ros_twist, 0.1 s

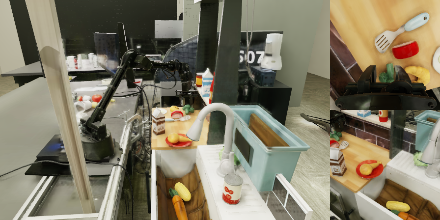R 333 310 206, 12 -5 -99, -88 45 -13, 31. Camera 189 -618 543, 4 93 -37, 100 -5 -2

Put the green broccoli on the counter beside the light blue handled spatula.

twist: {linear: {x: 0.007, y: 0.010, z: -0.029}, angular: {x: 0.01, y: 0.02, z: 0.03}}
gripper: {position: 0.032}
